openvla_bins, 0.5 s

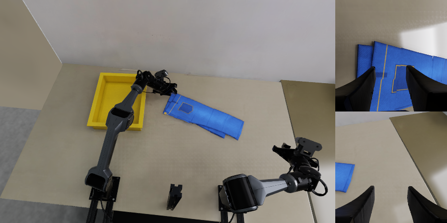R 518 155 847, 30 -28 91, 91 36 -19, 45. L 27 -110 1163, 65 26 71, 76 -15 -64, 42. Camera 1032, 2 -50 -87

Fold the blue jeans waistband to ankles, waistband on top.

102 114 144 126 125 127 114 114 124 112 128 124 128 109
